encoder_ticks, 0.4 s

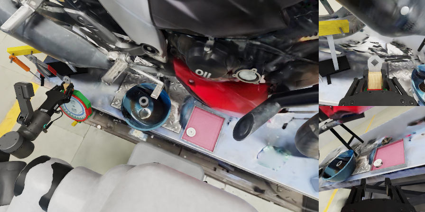R joints -77 11 -9 -109 31 -41 28, 111 -124 126, 93 33 -17, 20 -84 -50, 38. L joints 64 10 -50 -123 -48 8 -30, 248 473 228, 95 5 -31, 10 -98 15, 24. Camera 106 39 904, 28 12 -95, 38 -92 0
1167,2170,1943,807,2397,1579,2364,38,2776,2163,1474,651,1497,2139,1707,24

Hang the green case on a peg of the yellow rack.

1167,2170,1943,807,2397,1579,2364,39,2620,2118,1613,760,1649,1889,1866,0
